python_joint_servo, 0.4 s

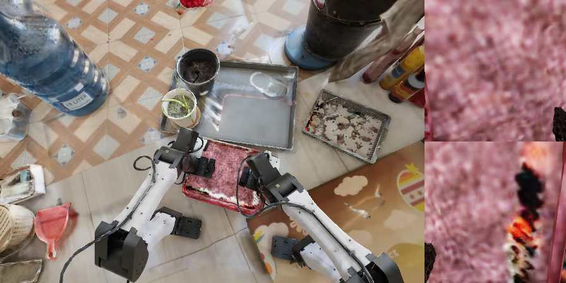R joints 43 77 48 -44 0 51, 203 -42 84, 23 20 -95, -12 -97 -23, 91. L joints -8 70 45 -53 13 -5, 220 161 84, 17 -24 -96, -10 -97 23, 93. Camera 51 19 891, 32 14 -94, 19 -98 -9
right.servo_j([0.752, 1.336, 0.841, -0.761, 0.004, 0.882])
right.gripper.move(0.091)
left.servo_j([-0.139, 1.226, 0.792, -0.926, 0.218, -0.092])
left.gripper.move(0.093)

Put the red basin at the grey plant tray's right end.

right.servo_j([0.767, 1.309, 0.927, -0.753, -0.038, 0.886])
left.servo_j([-0.162, 1.195, 0.868, -0.955, 0.325, -0.090])
left.gripper.move(0.090)
